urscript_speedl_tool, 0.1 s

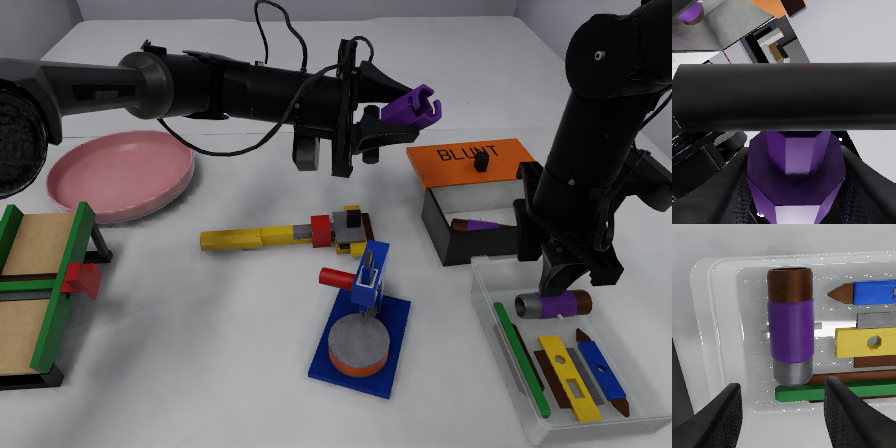R 217 356 324, 0 100 -4, 9 -4 -100, 44. L 80 258 466, 98 19 5, 4 -48 88, 42. Camera 427, 0 67 74, 100 0 0

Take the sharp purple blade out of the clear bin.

speedl(in_tool([-0.001, 0.018, 0.079, -0.02, 0.04, -0.03]), a=5) # right
rq_move(141) # right
speedl(in_tool([0.000, 0.000, 0.000, 0.00, 0.00, 0.00]), a=5) # left
rq_move(255) # left
